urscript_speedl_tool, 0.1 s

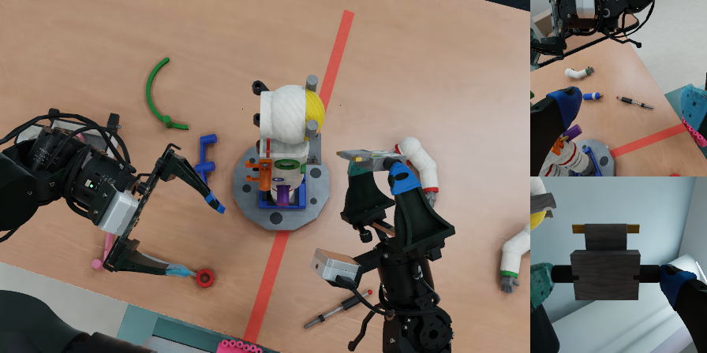R 121 584 203, -28 -53 80, 28 -84 -46, 82. L -79 670 144, 87 17 -46, -49 32 -81, 78. Camera 912, 0 95 31, 100 0 0

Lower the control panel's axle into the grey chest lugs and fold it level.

speedl(in_tool([0.276, -0.102, 0.001, 0.39, 1.35, -0.18]), a=5) # right
rq_move(145) # right
speedl(in_tool([-0.006, 0.008, -0.007, -0.04, -0.05, -0.02]), a=5) # left
rq_move(46) # left
